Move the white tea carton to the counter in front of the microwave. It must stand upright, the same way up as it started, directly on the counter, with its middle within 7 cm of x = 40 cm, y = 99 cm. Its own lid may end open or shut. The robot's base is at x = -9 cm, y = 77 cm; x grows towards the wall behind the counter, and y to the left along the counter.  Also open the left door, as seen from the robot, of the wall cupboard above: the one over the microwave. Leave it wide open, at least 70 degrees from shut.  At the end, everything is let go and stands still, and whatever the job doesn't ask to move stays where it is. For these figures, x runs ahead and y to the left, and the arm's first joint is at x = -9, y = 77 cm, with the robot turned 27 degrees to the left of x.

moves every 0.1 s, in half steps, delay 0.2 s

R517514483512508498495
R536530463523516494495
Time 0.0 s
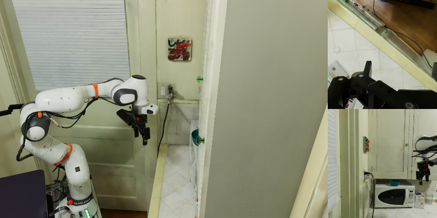C533 R469755564499599485448512584085e360694527

R538532461525518493500
R544540451531522492495
R546540451535522490495
R538532461531518490500
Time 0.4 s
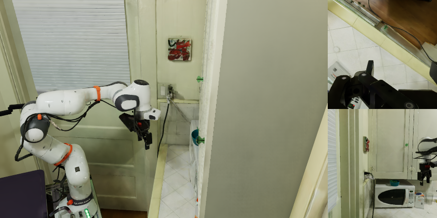C533 R476760557500600496457504590077e360694525

R539534456533520490495
R542536454536522487495
R536530463530518488500
R541534456532518488495
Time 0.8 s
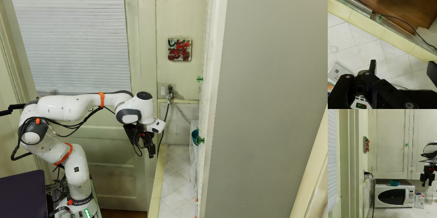C533 R481764551503600509466492594070e360694524

R544538453534520488495
R540530462528518489500
R545536455531520490495
R552540452533522490495
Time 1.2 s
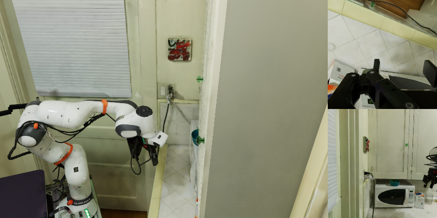C533 R487770544510596524475479594064e361694522

R547534459529518491500
R550538452531520490495
R556540449533522490495
R548534461527518491500
